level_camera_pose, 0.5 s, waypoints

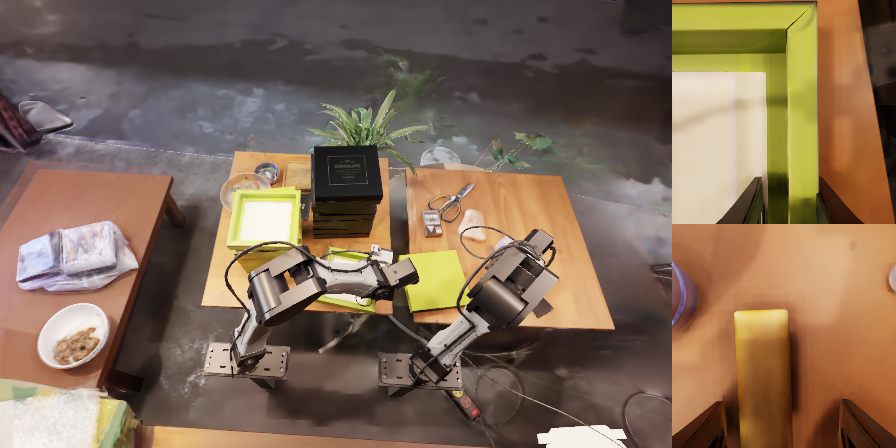R 513 987 415, 27 93 25, 68 0 -73, 55. L 132 984 382, 9 91 41, 98 0 -20, 25. Camera 1000, 2 86 50, 100 -3 0
R628747354527593525568500427055 L533746345509591541598500480025

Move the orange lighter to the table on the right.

R627737353525594523567501425056 L534737345509591540597500477026
